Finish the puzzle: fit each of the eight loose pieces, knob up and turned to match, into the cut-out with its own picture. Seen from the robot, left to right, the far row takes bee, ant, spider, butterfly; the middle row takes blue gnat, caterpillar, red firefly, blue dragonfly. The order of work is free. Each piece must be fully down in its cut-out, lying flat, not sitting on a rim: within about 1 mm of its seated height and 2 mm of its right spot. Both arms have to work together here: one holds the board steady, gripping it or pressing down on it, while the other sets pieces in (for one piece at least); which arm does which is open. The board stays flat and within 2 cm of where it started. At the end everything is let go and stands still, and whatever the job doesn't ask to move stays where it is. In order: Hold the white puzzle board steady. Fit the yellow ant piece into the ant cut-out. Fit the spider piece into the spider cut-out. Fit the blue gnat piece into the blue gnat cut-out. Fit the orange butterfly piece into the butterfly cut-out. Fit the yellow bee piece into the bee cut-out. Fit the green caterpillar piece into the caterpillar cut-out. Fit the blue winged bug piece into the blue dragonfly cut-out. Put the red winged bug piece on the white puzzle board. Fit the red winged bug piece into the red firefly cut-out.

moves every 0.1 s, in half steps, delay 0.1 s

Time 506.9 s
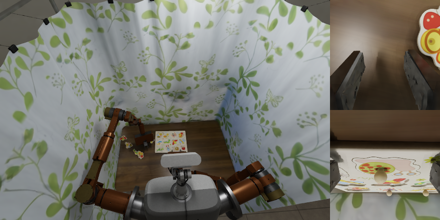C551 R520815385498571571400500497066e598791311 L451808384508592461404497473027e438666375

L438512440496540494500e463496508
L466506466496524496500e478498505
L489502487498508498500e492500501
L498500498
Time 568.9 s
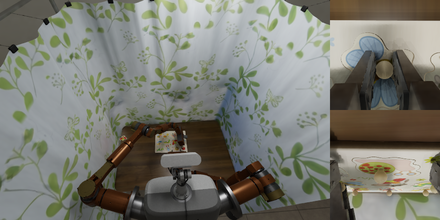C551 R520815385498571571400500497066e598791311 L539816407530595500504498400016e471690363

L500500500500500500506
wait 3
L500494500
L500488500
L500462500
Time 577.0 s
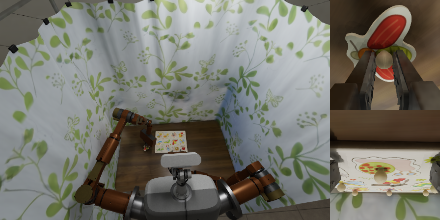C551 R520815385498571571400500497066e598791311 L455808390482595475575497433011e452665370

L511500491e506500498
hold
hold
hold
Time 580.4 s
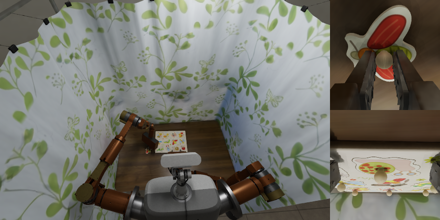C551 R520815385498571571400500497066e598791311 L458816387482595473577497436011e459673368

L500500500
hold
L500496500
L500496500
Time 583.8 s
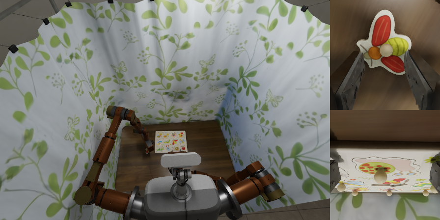C551 R520815385498571571400500497066e598791311 L458810388498600497547499412027e446656370

Le494500504
hold
hold
hold
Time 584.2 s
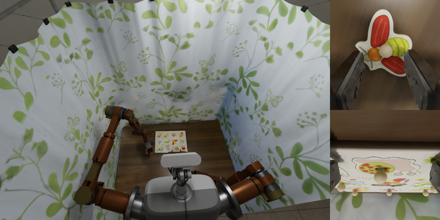C551 R520815385498571571400500497066e598791311 L458811388500600500544500410027e444657371

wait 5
L500512500
L502524500
L500526498500498500500
L500520498
L500516498
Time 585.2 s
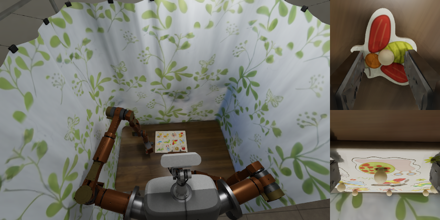C551 R520815385498571571400500497066e598791311 L458815388500600500545500411027e444660372

L500510498
L500506498
L500504500
hold
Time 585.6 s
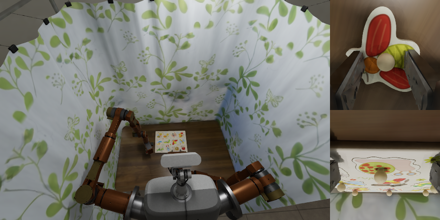C551 R520815385498571571400500497066e598791311 L457817388500600500545500411027e444662372

L500500500500500500473
L500500500500500500473
L500500500500500500490
L500500500500500500490
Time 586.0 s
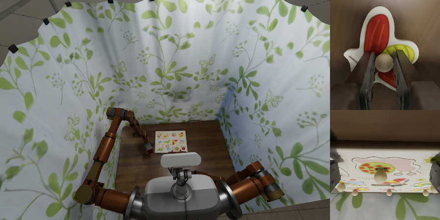C551 R520815385498571571400500497066e598791311 L457817388500600500545500411011e444661372

L500500500500500500490
L500494500
L500488500
L500462500
L500436500
L502426504
L502426504
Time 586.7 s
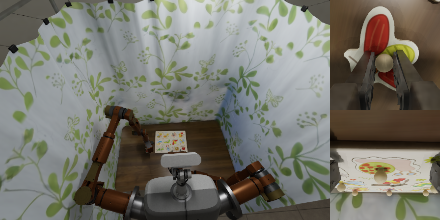C551 R520815385498571571400500497066e598791311 L459808387501600499545499411011e444653369

L500426504
L500426502
L502456502
L502488502
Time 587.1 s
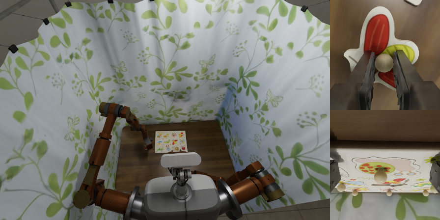C551 R520815385498571571400500497066e598791311 L459793388501600500545499411011e443641363

hold
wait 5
L504502506e504504500
L519510519e514516503
L538520533e526532508
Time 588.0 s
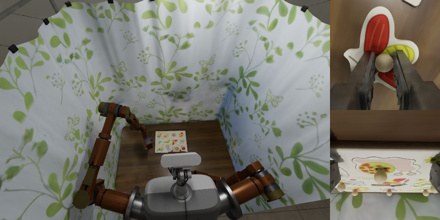C551 R520815385498571571400500497066e598791311 L459793390500600500545500411011e445642363

L555530542500504502490e535548510
L573536547e543560511
L589540548498504500490e549570509
L601542543e554578506
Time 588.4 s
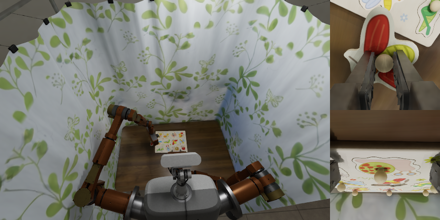C551 R520815385498571571400500497066e598791311 L472799399500600500544500410011e452651365

L608540533498504500490e554582502
L613536523e552582497
L613532516e549580493
L606526507e545576489
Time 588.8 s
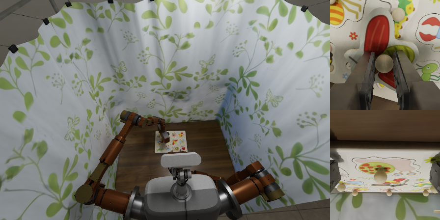C551 R520815385498571571400500497066e598791311 L499807408500600499543499410011e464669365

L594520498e539566487
L578514495498498500490e531556486
L559510494e523542489
L534506494e513522493
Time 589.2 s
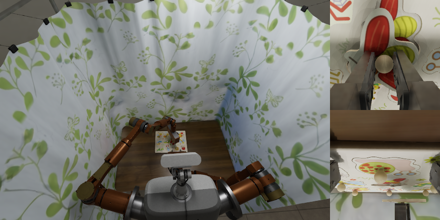C551 R520815385498571571400500497066e598791311 L516810408500600498544499410011e471681363

L512502497e504506496
hold
hold
hold
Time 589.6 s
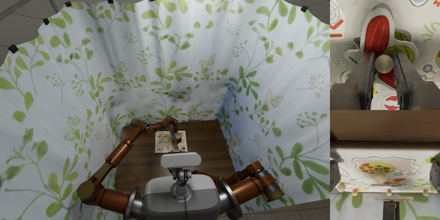C551 R520815385498571571400500497066e598791311 L518810407500600498543499410011e472683362

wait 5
L500504500
L500508500
L502508500500500498490
L502508500
L500506500
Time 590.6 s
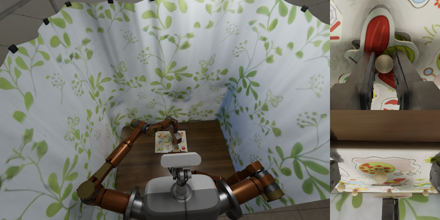C551 R520815385498571571400500497066e598791311 L518811407500600498543498410011e472684362

L500506500
L500506500
L500506500
L500504500
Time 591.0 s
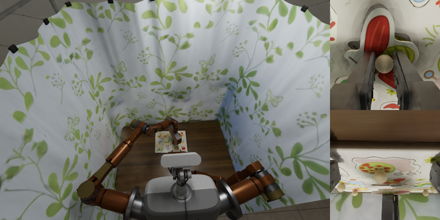C551 R520815385498571571400500497066e598791311 L518813407501600498544498410011e472685362

L500504500502500500490
L502504502
L502504500
L500506500
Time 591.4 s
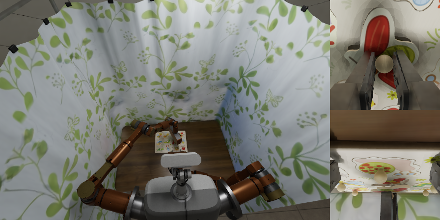C551 R520815385498571571400500497066e598791311 L518813407501600499543498410011e472686362

L500506500
L500504500
L500504500
L500504502
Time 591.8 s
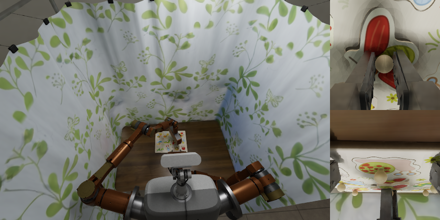C551 R520815385498571571400500497066e598791311 L518814407501600499543498410011e472687362

hold
hold
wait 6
L498500500500498498490
hold
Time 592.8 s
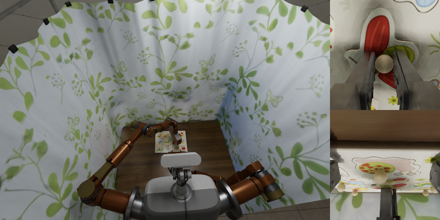C551 R520815385498571571400500497066e598791311 L519815407501600499543499410011e472687362

L498502500
L500504500
L498504500
L500502502
L500504500
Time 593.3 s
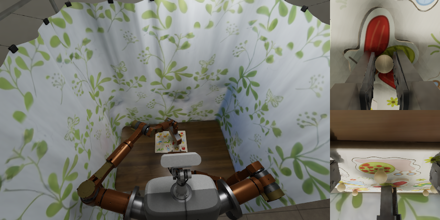C551 R520815385498571571400500497066e598791311 L518815407501600499543498410011e472687362

L500504500
L500500500
hold
hold
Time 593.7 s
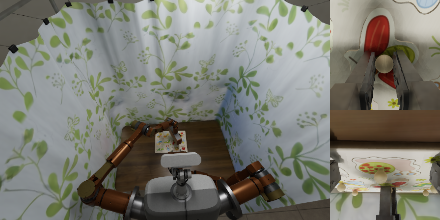C551 R520815385498571571400500497066e598791311 L519815407501600499544499410011e472688362

L498498502
L498496502
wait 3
L500498498
L500494500
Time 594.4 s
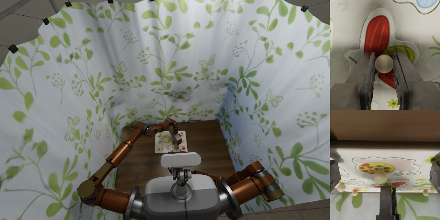C551 R520815385498571571400500497066e598791311 L519815407502600499544499410011e472687362

L500494500
L500496500
L500496502
L498498502
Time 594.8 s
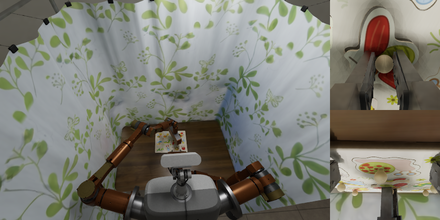C551 R520815385498571571400500497066e598791311 L518815407501600499544499410011e472687362

L498502500
L498504500
hold
L500504500
L500506500
hold
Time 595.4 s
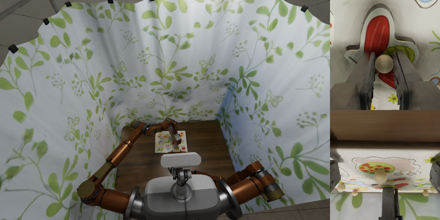C551 R520815385498571571400500497066e598791311 L518815407501600499544498410011e472687362

L500504498
L500504500
L500504500
hold
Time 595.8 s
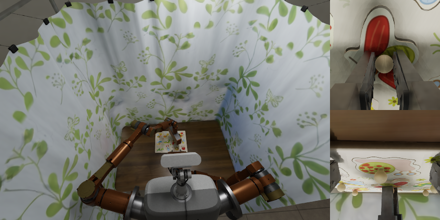C551 R520815385498571571400500497066e598791311 L518816407502600499544498410011e471687362

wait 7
L500502500
L500504500502502502490
L500504500
hold
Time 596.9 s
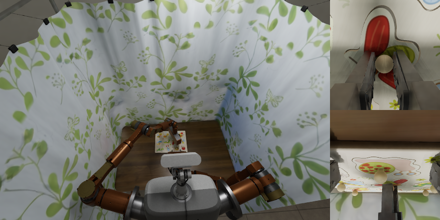C551 R520815385498571571400500497066e598791311 L518816407501600500544499410011e472688362

hold
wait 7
L500500500500500500517
L500502500500500500517
L500502500500500500506
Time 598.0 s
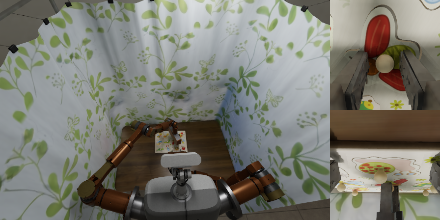C551 R520815385498571571400500497066e598791311 L518817407501600500544499410027e472688362

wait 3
L500494500
L500488500
R500490498 L500472500
R500478498 L502458502
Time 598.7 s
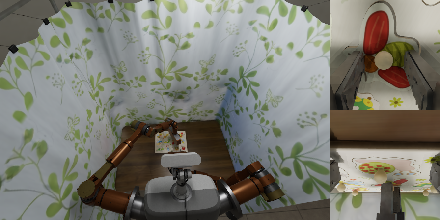C551 R521815385498571570400500497066e598791312 L517814407500600500543500410027e472685362

R500458500 L492446501
R500440500 L480438501
R500432500 L478434503
R500432502 L478432503
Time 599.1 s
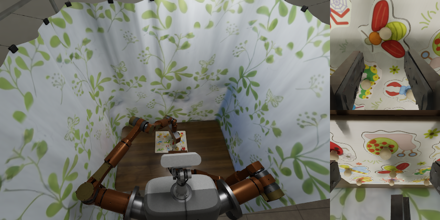C551 R522806384499572569400501498066e596790313 L515804406500600500543500410027e471675362

R498462502e488492523 L488460503
R498490502e501496516 L498488504
hold
hold
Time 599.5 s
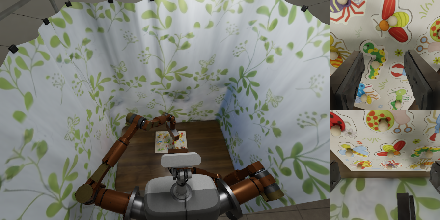C551 R521799384498572570400500498066e593789316 L512797407500600500543500410027e469667361

hold
hold
hold
hold
